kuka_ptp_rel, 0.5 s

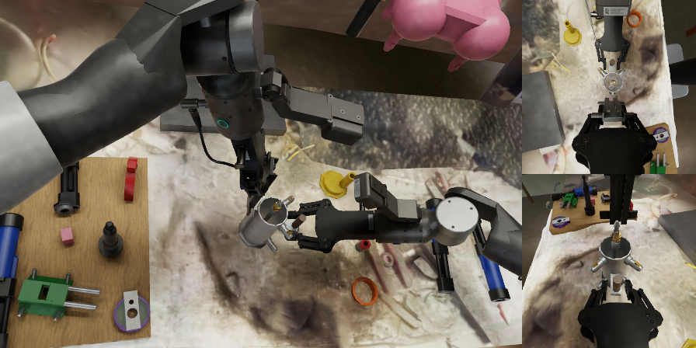R joints 72 63 -106 -102 57 -3 28, 379 -81 60, 18 84 -51, 98 -21 1, 32. L joints -92 32 86 -91 -33 43 -72, 404 13 190, -10 -41 -91, -98 21 1, 28. Camera 154 193 707, 43 -30 -85, -11 -95 28

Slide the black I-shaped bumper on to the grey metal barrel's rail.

R: PTP_REL {A1 0.02, A2 -0.10, A3 -0.12, A4 0.03, A5 -0.08, A6 -0.02, A7 -0.10}
R: GRIP(0.0)
L: GRIP(0.0)
